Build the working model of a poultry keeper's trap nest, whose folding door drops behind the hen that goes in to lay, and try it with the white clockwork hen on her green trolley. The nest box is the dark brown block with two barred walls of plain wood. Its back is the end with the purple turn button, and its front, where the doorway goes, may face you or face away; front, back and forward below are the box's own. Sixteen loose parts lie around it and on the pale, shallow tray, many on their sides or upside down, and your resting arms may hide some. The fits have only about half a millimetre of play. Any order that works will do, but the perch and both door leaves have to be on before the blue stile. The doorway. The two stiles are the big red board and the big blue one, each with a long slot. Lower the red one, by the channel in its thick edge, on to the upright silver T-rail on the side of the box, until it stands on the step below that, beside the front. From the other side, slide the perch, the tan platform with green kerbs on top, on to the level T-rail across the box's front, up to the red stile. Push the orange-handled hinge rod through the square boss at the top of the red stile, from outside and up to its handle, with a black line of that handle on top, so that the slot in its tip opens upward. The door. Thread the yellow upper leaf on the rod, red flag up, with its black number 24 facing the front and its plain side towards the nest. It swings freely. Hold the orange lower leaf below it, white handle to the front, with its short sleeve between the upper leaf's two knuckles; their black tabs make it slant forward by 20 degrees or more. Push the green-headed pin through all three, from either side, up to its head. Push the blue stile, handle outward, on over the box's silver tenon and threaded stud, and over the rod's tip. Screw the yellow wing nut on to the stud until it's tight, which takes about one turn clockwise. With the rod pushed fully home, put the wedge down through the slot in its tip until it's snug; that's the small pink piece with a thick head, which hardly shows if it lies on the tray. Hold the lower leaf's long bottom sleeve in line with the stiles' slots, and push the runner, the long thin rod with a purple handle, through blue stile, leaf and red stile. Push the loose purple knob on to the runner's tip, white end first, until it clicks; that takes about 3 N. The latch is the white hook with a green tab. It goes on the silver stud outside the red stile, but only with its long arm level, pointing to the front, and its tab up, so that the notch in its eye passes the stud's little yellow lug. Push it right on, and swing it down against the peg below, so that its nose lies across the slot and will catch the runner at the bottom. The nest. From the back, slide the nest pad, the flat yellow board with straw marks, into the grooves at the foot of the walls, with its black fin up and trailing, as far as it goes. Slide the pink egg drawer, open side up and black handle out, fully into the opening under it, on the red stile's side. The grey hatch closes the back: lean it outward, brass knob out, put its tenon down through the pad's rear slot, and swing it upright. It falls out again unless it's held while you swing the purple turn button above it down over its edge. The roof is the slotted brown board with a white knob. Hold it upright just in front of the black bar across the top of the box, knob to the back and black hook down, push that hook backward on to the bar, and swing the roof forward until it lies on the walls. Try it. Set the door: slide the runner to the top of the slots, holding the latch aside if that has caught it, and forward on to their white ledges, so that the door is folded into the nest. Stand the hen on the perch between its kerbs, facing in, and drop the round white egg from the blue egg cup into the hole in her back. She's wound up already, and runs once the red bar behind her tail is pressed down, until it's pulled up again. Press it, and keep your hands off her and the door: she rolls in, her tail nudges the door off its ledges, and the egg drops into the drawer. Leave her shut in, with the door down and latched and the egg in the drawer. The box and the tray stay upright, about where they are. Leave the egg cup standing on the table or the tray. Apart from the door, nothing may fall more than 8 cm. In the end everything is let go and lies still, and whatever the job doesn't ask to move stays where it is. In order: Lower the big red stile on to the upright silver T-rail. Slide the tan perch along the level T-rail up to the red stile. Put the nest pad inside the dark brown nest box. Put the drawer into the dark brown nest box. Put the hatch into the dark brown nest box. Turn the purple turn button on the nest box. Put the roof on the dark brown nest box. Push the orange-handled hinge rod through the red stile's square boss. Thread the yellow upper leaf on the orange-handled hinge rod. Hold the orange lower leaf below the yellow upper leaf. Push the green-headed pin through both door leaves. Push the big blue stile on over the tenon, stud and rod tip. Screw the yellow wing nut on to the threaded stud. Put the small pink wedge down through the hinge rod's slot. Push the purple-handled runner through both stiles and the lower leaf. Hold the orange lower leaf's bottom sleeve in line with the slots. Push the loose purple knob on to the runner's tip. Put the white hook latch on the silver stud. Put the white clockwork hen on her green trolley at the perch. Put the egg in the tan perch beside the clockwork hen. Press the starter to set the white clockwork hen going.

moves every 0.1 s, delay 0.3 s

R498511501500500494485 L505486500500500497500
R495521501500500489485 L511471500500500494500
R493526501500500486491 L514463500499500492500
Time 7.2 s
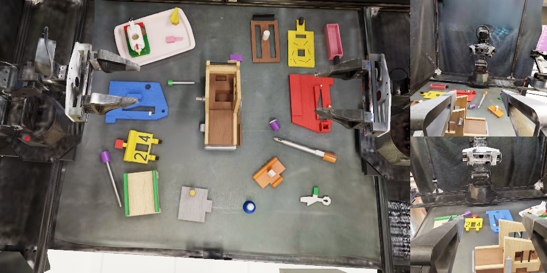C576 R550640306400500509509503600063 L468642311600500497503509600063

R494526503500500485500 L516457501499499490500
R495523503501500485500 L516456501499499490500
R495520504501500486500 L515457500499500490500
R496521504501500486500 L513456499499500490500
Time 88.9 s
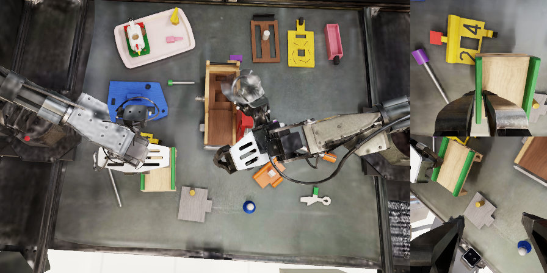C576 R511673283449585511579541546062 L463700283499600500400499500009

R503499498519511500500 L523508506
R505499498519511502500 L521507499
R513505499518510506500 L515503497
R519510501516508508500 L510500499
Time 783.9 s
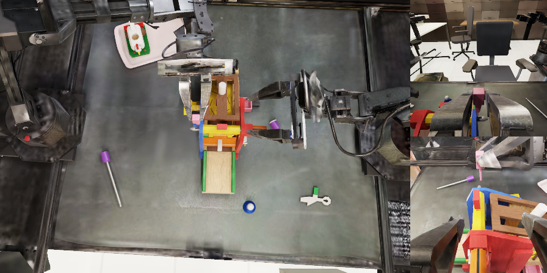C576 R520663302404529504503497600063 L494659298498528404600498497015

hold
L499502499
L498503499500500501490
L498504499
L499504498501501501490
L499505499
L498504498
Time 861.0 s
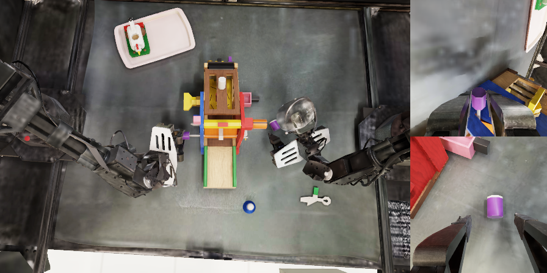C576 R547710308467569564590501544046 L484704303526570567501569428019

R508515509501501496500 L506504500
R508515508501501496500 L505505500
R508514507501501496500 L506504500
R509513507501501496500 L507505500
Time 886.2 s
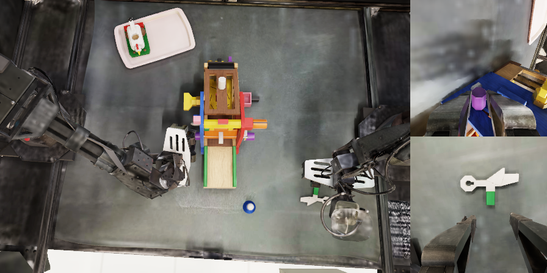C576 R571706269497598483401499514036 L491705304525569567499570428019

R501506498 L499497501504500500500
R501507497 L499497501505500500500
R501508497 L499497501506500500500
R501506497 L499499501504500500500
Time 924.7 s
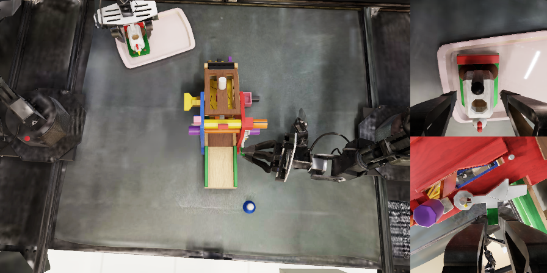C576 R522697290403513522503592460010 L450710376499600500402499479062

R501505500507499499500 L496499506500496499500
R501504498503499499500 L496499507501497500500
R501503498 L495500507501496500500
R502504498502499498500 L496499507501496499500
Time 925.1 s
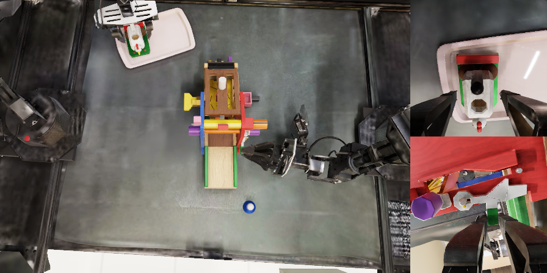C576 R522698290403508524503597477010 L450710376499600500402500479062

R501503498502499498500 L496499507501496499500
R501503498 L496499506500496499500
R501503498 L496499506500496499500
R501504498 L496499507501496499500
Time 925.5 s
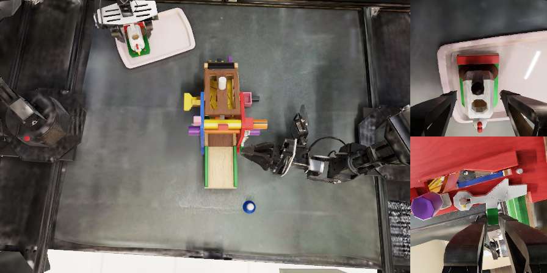C576 R522698291403508524502598478010 L450710376499600500402499479062

R501503498 L496499507501497499500
R501503498 L496499507501497499500
R501503498 L495499507501497500500
R502503498 L495500506500496500500
R501503498 L496499506500496499500
R501503498 L496499507501497499500
R501503498 L497499508501496499500
R501503497 L496499507501496499500
R501503498 L496499507501497499500
R502503498 L496499507501497499500
R502503499 L496500507501496500500
R501503498 L496499507501496499500
R501503497 L496499506500497499500
R501503498 L496499507500497499500
R501503498 L496499506501497500500
R501503498 L496499507501497500500
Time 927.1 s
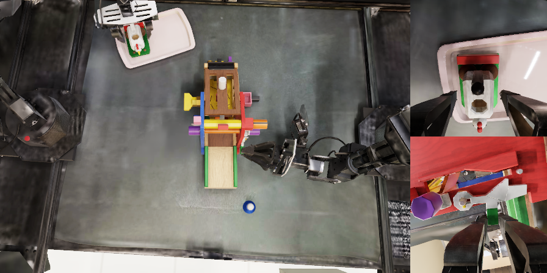C576 R522698291403508524502598478010 L450710376499600500402499478062

R501503497 L496499507501496499500
R501503498 L496500507500496499500
R501503498 L496499506500496499500
R502503498502499498516 L496499507501496499460
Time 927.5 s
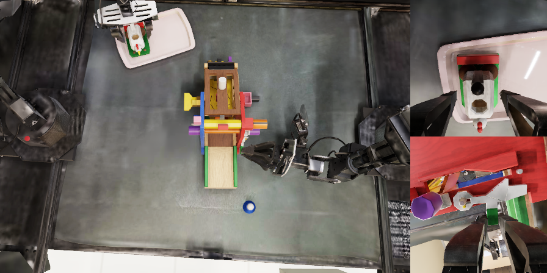C576 R522698291403508524502598478010 L450710376499600500402499479062

R502503498502499498516 L497500507501496499460
R502502498502499499511 L496499507501496499460
R501502497 L496499507501496500463
R502502498 L496499507501497499463
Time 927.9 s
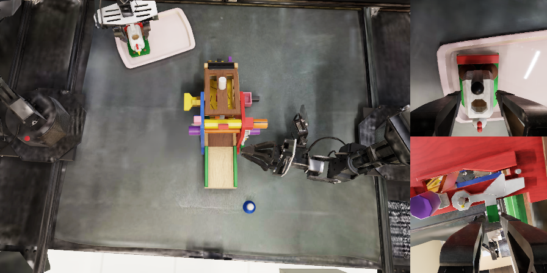C576 R522699291403509524503598478024 L450710376499600500402499479038

R502500498 L495500506500497500463
R501500498 L495499507500496499490
R512497496 L496488506501497500490
R522494493 L498476505
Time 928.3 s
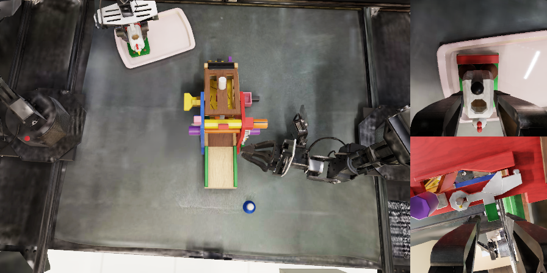C576 R522699290403509524503598478025 L450710376499600500402499479038

R525491487500498500500 L500461506501498499490
R521489483499497500500 L504450509503498497490
R516491488 L505458510503498497490
R508493479498496500500 L508460507503500496490
R502495470496495501500 L511456506504502496490
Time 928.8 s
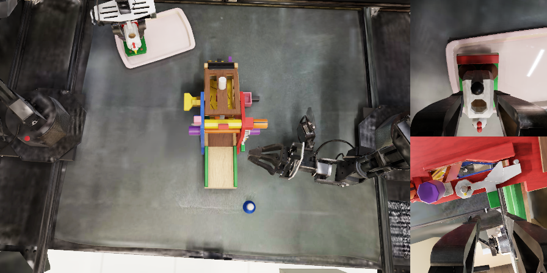C576 R527697287403508523503597477025 L449702375497600498402496479038

R500496468495494501500 L511458505504502495490
R497494464494493502500 L517464502505505494490
R496493461494493502500 L522469500505508493490
R496493458494493502500 L528471498505510492490
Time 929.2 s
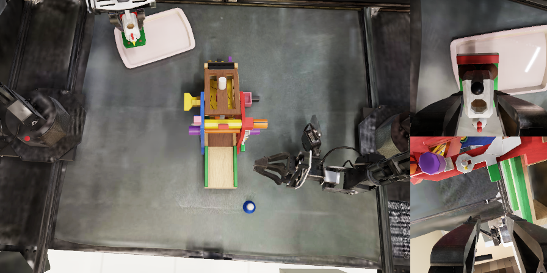C576 R528695278402508517503596473025 L451691374497600498402497483038

R498492456494492502515 L530472497506510491490
R499492456493492502515 L530473496506510490490
R500492456493492501508 L531473496506511489490
R501494470496495501500 L523477500505507491490
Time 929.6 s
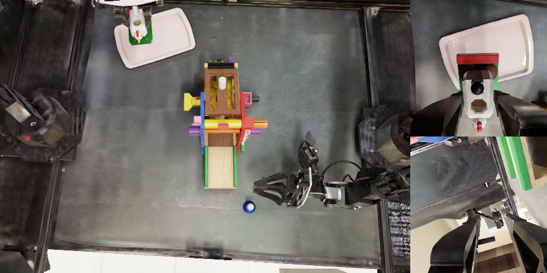C576 R527694264401507509504594466032 L459685371502600501400502496038

R503494470496494501500 L523477499505506491490
R504493466495494501500 L525475497505507491490
R505492457494492500500 L530472494505510489490
R505494469496494500500 L523476498504507491490
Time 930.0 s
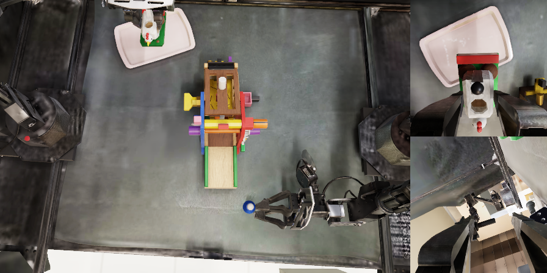C576 R527692253400507501506591460040 L467682367508600503401507509038

R506493470496494500500 L524474495505507490490
R506491467494495500500 L527471493505509489490
R507491465494494500500 L529470490505510489490
R504491477494499500500 L530468487505511488490
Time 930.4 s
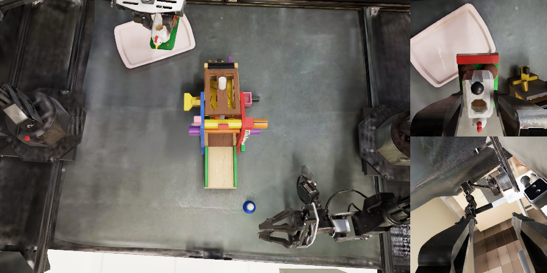C576 R529691241400507494509589455040 L474678363514599504403513521038

R499492492494504499500 L530466485505512488490
R497493500495506498500 L528467487505510488490
R495494509496508498500 L528466485505511487490
R493494517496511497500 L528465483505511487490
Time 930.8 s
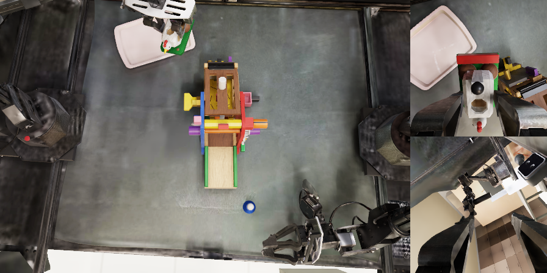C576 R530689234401508493511585448040 L483672356522598504409518538038

R492494520497512497500 L526465484504510487490
R491495523496513497500 L526464481504511487490
R492497525495514496500 L525462480504511487490
R492496524495513497500 L524462480503511487490
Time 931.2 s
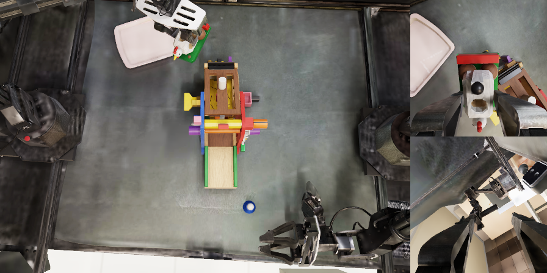C576 R528689238401512504508582443040 L491667347530595504418524552038

R494497523495513496500 L523461478503511486490
R495497523495513496500 L522461477503511486490
R496497522495513496500 L521460478503510486490
R497498521494513496500 L520460476503510486490
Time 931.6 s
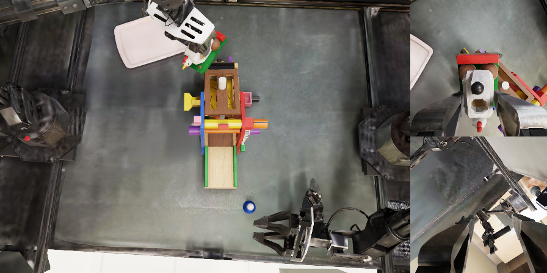C576 R525690246404518519502578438040 L498661337537593500430528566038

R498499521494513495500 L519459475503511485490
R499500519494512495500 L518458476502511485490
R500499518493511496500 L516457474502511486490
R500500517493511495500 L515456474502510485490
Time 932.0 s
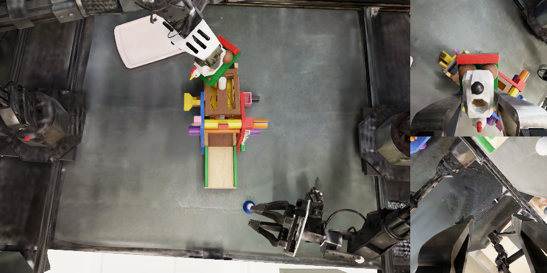C576 R524691253409525534496574433040 L504654327545589497444531577038

R500500516493511495500 L515456473502510485490
R501501514492511495500 L513455472501511485490
R502501514492511495500 L511455471501511485490
R503501513492511495500 L510454472501510485490
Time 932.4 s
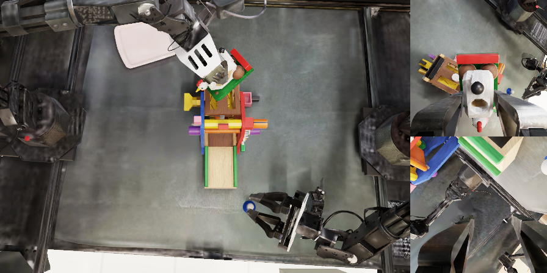C576 R524693259417534544491569429040 L508647315551585491459533585038

R503501511491511495500 L508453470500511485490
R503501509491510495500 L507453470500511484490
R503501509491510495500 L506452471500510484490
R503501507490510495500 L504452470499510484490
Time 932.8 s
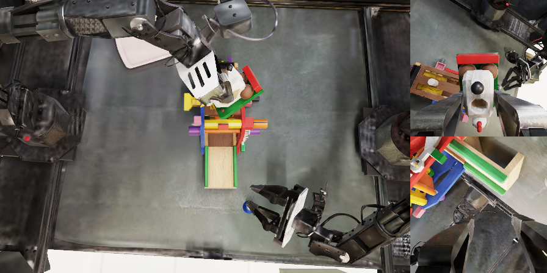C576 R526695264427544552485563424040 L511640303557581484477534591038

R503501506490510496500 L502451469499511485490
R503500504490508496500 L501452473499510485490
R502499502493505497500 L501459482498506487490
R501497501493504498500 L500462487498504488490
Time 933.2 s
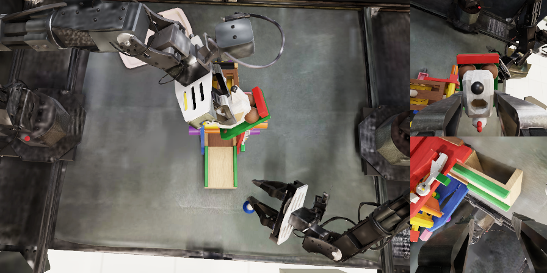C576 R527698267437555555479556420040 L512632290561576476495534594038

R500497500494504498500 L500462490498503488490
R500497500494504499500 L500462491498503488490
R499496500495503499500 L500463492498503489490
R500496500496502499500 L501466495497502490490
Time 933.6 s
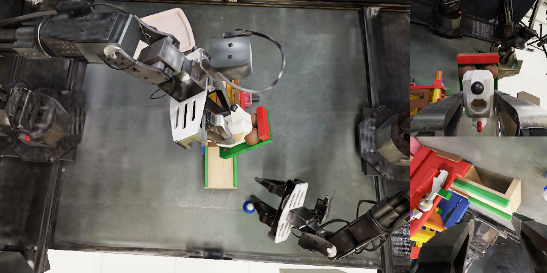C576 R528699268444562555475551418040 L511627282563572471505533594038

R499495500497502500500 L501467497497501490490
R498495499497501500500 L501468499497501491490
R499496500497501500500 L501467499497501490490
R499496500 L501468499497501491490
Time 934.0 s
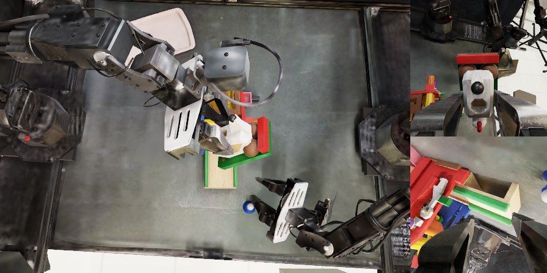C576 R529700268448565555473548417040 L510625277564570468512532594038

R498495500497501500500 L501468499497500491490
R498494499 L501470501497499492490
R497494499 L502472503497499492490
R497494499 L503475506498498493490
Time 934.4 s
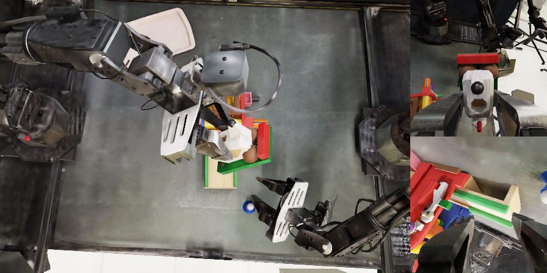C576 R529700268449567554472547416040 L510622275564568466515532593038

R498494499 L503474507498498493490
R498494500 L502475507497498493490
R498494500 L502477507497498493490
R497494499 L502477507497498493490
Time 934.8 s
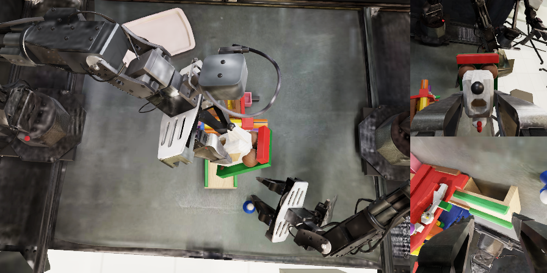C576 R529700268450568554472546416040 L510622274565568466516532593038

R498494500 L502476507497498493490
R498495500 L502477507498498494490
R498495500 L502478507498498494490
R498495500 L502478508498498494490
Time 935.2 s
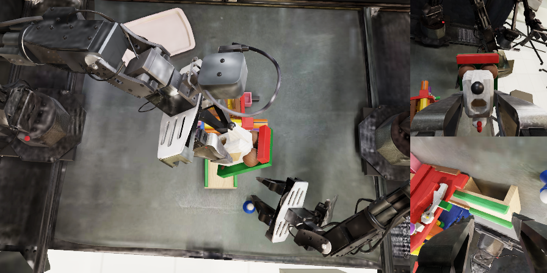C576 R529700268450568554472546416040 L510621274565567465517532593038

R498495499 L502478506497498494490
R498495500 L503477507497498494490
R498496500 L502477507497498494490
R499497500 L502477507497498493490
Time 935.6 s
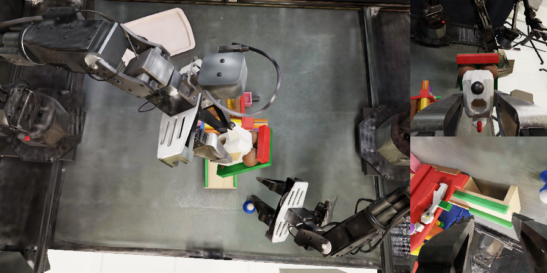C576 R529700268450568554471546416040 L510621274565568465517532593038

R499498500 L503478507498498493490
L503478507498498494490
L502478507497498494490
L502478507497498494490
